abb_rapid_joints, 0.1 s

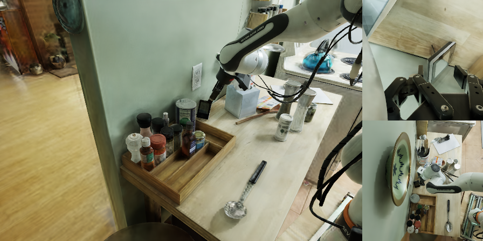R joints -45 28 35 -112 3 154 -53, 682 -114 96, 34 18 -92, -55 83 -4, 56. Camera 22 550 590, 67 -50 -56, -59 -81 2
MoveAbsJ [-44.8,27.8,34.7,-112.3,2.8,153.8,-53.3], vmax, fine, tool0;
g_MoveTo 55.6;

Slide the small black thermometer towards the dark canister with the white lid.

MoveAbsJ [-45.2,30.0,35.7,-109.4,3.8,151.3,-54.2], vmax, fine, tool0;
